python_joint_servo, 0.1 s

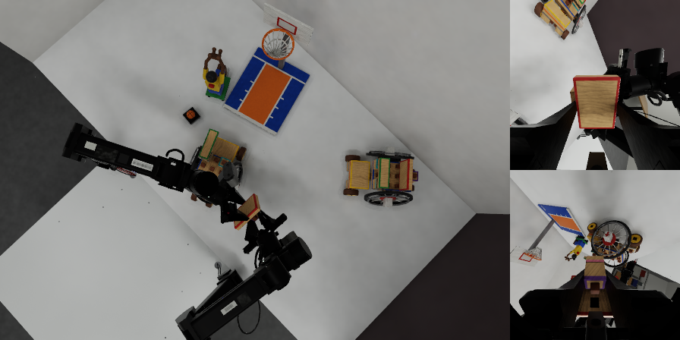R joints -10 64 64 -72 -57 77, 230 -192 216, 28 80 -52, -90 2 -44, 31. L joints -62 97 87 -19 10 -52, 216 -165 249, 23 -84 -49, -38 -54 75, 63. Camera 244 -179 1233, 8 7 -99, 71 -70 0
right.servo_j([-0.174, 1.114, 1.117, -1.250, -1.003, 1.341])
right.gripper.move(0.031)
left.servo_j([-1.086, 1.697, 1.521, -0.338, 0.181, -0.906])
left.gripper.move(0.063)

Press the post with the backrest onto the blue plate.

right.servo_j([-0.172, 1.108, 1.115, -1.250, -1.015, 1.347])
right.gripper.move(0.000)
left.servo_j([-1.090, 1.703, 1.507, -0.312, 0.176, -0.906])
left.gripper.move(0.022)
